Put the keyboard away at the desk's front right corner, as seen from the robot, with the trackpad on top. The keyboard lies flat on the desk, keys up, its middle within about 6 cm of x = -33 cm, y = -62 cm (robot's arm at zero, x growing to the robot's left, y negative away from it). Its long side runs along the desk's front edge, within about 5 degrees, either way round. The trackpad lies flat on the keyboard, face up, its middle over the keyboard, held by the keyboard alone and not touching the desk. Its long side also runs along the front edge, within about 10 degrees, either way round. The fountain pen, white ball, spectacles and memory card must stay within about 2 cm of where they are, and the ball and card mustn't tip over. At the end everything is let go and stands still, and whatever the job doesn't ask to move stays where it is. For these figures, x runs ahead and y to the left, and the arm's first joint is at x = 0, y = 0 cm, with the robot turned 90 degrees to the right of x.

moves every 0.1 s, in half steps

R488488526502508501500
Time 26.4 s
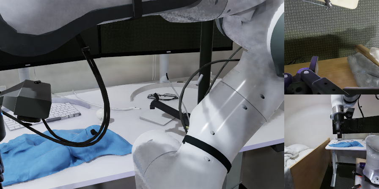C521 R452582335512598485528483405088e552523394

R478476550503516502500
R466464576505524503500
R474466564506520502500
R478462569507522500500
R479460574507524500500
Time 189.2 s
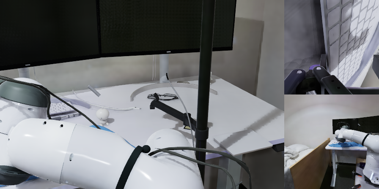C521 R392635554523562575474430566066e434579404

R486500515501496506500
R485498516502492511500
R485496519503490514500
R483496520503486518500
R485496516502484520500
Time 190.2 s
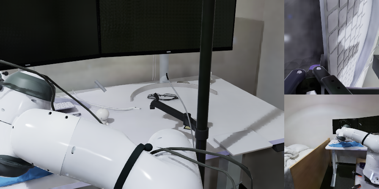C521 R390634559506561579477424560066e436575406

R490492489494482517500
R490492489494482517500
R491490487494482517500
R491490487492482516500
R492488486492482516500
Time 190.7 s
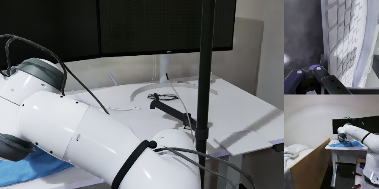C521 R389634560493561579478422558066e439568410

R492488486493482515500
R494486484493482515500
R494486484494482513500
R495484482492482512500
R495484482492482512500
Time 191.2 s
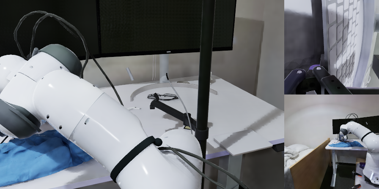C521 R388634560480561577478421557066e445561417

R495482482492482512500
R496482483495482511500
R497480482495482511500
R499480483497486505500
R501480484496490502500
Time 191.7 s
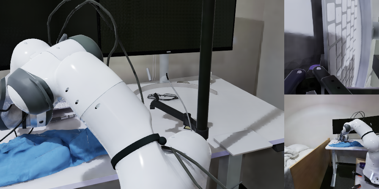C521 R387634560470561573479421557066e453554425

R502480482498494499500
R502480482
R502480485
R504482486
R505486489
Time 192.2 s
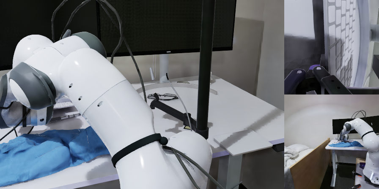C521 R387633558468561573478421557066e454552425

R504492493
R504498498
R502502501
R501506503
R500504504
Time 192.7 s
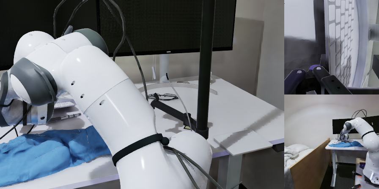C521 R388632557468561572478421557066e455550425

R500504504
R500502504
R500502504
R500502504
R500502504
R500502504
R496498502499498497490
R494494498500494493490
R495490497502494494482
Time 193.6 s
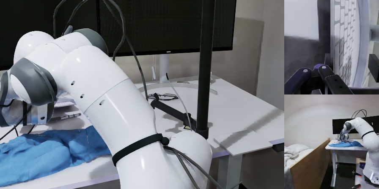C521 R388632557468562572476421557054e455550424

R498486496500496496489
R499484494501498498480
R499480494500498500489
R500480493500500500480
R502480494500500500489
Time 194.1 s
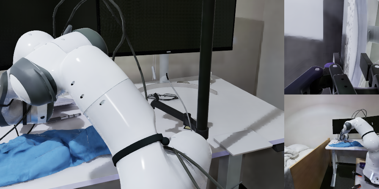C521 R387631557468561572475421556028e455550424

R503480492500500500479
R503484492500500500489
R504488490498500499490
R505492489
R505494489497500501488
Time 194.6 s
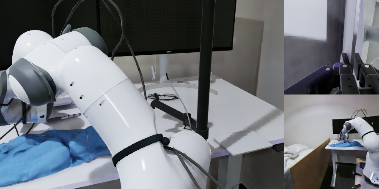C521 R387629557468561573474420555010e455550423

R505494489497500501488
R505494489497500501491
R503496488497500501493
R503496488497500501493
R503496488497500501493
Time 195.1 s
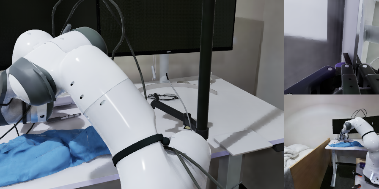C521 R387629557468561573474421555007e455549423

R502496489
R502496494
R499496497
hold
hold
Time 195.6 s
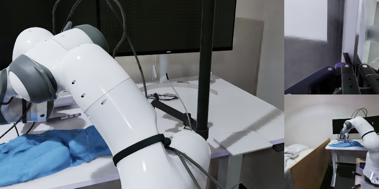C521 R388629555468562572474421556007e456548422

R498498503
R498498503
R498498503
R498498503
R498498503
R498498503
R498498503
R498498503
R498498503
R498498503
R498498503
R498498503
R498498503
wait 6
R500500500
R502498497
R502496494
R503496492
R504492490
R506490487
R507486485
R506484483
R507484481
R509486478
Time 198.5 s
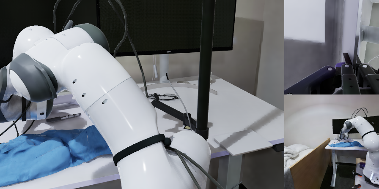C521 R387626555467561572475421555007e456547422

R511490479
R513494480
R515498481
R516500482
R516500482
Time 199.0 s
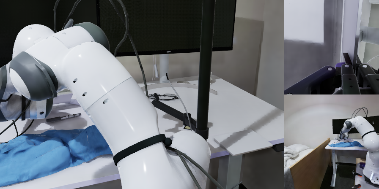C521 R387626555467561572474421555007e457546422

R512498484
R509496489
R504496493
hold
hold
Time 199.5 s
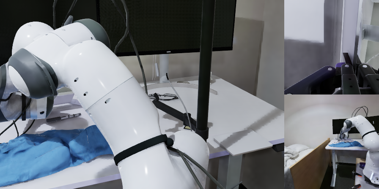C521 R389625552468562572474421556007e457544419

R500500504
R500500504
R497500505
R497500505
R497500505
R497500505
R498500503
R498500503
R501486498
R503470492
R505452484
R506440475
R512430463
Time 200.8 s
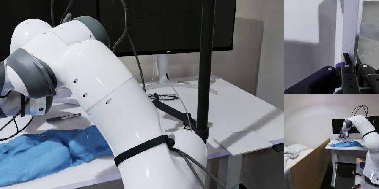C521 R389618553468559574475419553007e457542417

R518428452493498500493
R524424444491498499493
R525422438491500499493
R522446447491500499493
R514474459490500501493
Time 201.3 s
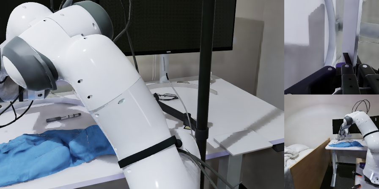C521 R391603547468558575474419552007e460535408

R509500470490500501493
R509510482491500499493
R506508487493500500493
R501504487493500500493
R498498489
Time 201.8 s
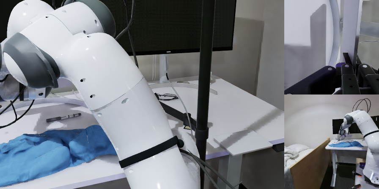C521 R393604545469560573474420555007e462533406

R498496492
R499496494
hold
hold
hold
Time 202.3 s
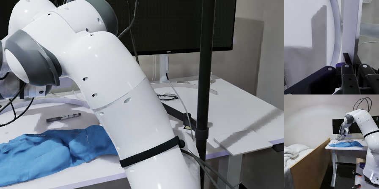C521 R393604544468562572474421556007e463532406

hold
hold
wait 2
R502500504e502500504
R508504505497498498493e508496510
R522508509490496496493e521490516
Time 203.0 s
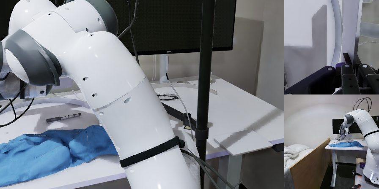C521 R393604544469562572474422557007e463531406

R538510515484494495493e536482525
R550504515480488494493e555472533
R558494513477482492493e572464536
R562478506474476493493e587458534
R567458500473472495493e602454527
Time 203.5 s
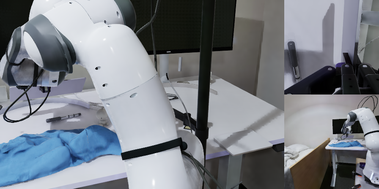C521 R405607546469574560467432566007e472527411

R572436491474466496493e610450518
R577414483476460497493e617450503
R586392469482454495493e619450488
R592372456486448496493e619452469
R600356440493444493493e614456451
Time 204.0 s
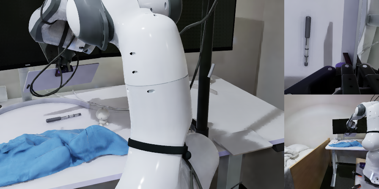C521 R422591542460582540449444565007e493518410

R608346424496442491493e602460432
R616342408502442485493e588466414
R619346391507440481493e569474399
R619356376509440475493e546480390
R617370364509442470493e522488384
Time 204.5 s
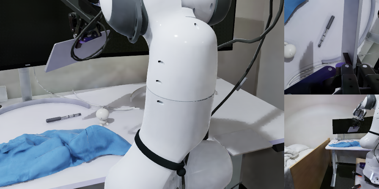C521 R445560523458587525423451540007e509512392

R613388356508446465493e497496382
R603410352507448459493e473504386
R594432351502452456493e452512393
R584452357498456454493e434518406
R574470365494460454493e420524421
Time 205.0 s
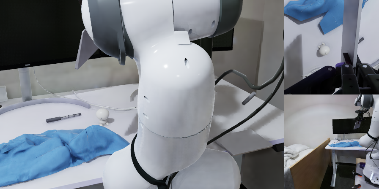C521 R465545491478596515404476513007e505514369

R564484377488466455493e410528436
R554494390485472457493e404530453
R544500405482476460493e403532469
R534504420479480466493e406532483
R527506434480484471493e416530494
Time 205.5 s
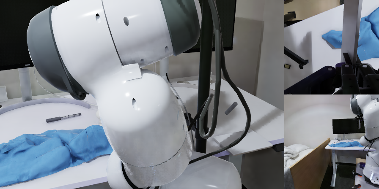C521 R474545467505600502400505500007e490520357

R520504454482488477493e427524503
R515500472486490484493e441518510
R511496490491490492493e459512516
R506492506494492498493e474504519
R505490515497492501493
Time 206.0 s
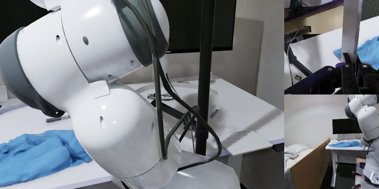C521 R477547458516599494401516497007e481524355

R502490520498492503493
R500490522500492504493
R498490522500492504493
R498490522500494504493
R496490521500494504493
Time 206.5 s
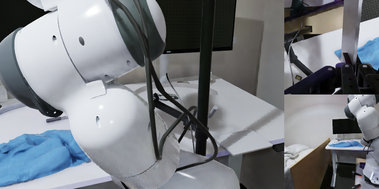C521 R478547459517598494401517496007e480524356

R494490517500496504493
R490494512500498504493
R491496506
R493498503
hold
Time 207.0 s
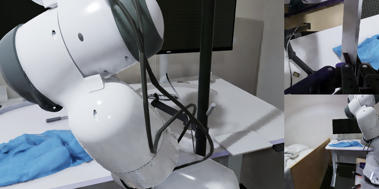C521 R477545461515599494401515494007e480523358

hold
R498502496
R499502497
hold
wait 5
R511490471501510503493
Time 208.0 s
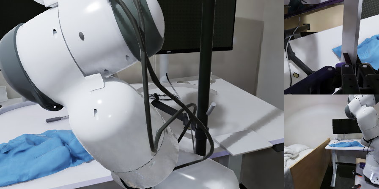C521 R477545461515599494401515495007e480523358

R523480446501520506493
R530470427503526507493
R535466415505530508493
R537466412506532509493
R536472414505532508493
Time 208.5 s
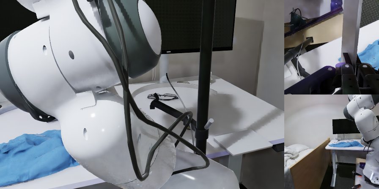C521 R482539448510599491401511511007e478526353

R536476414505532508493
R538478415505534508493
R537480419504534509493
R540480419504534509493
R543478421504534509493
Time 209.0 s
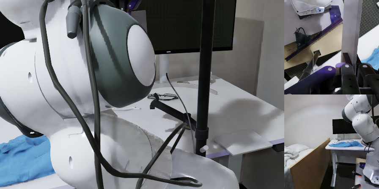C521 R488532432504600491405507532007e477530347

R543480425505534508493
R553480432505538508493
R563480434505540508493
R561486449503534507493
R574490462501538506493
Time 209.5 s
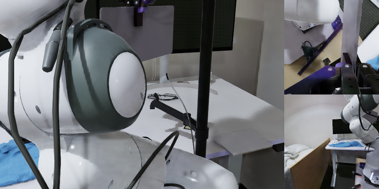C521 R496528419497600494415501552007e474533344

R585496474501542506493
R572500484500532504493
R579506498500532504493
R586512510497532505493
R586516517498532503493
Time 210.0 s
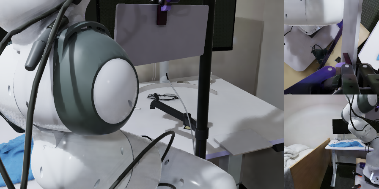C521 R508527416493600495428498569007e473532347

R597520531500532504493
R603522539500532504493
R605524540500532504493
R609524541500534504493
R609524541501534503493
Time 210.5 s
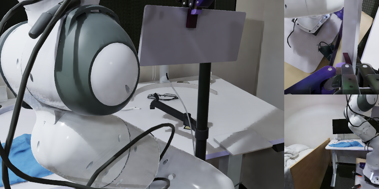C521 R524529422489599497444496583007e475528353

R607524540501534503493
R607524540499534502493
R608526538499534502493
R610526539499534502493
R584522528499524502493
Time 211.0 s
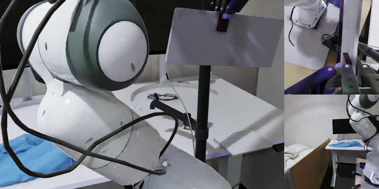C521 R541532428486599500463495593007e479523361

R584520528499526502493e544476516
R588518530500528500493e550474515
R595516534500530500493
R601516538500530500493
R605518540499532502493
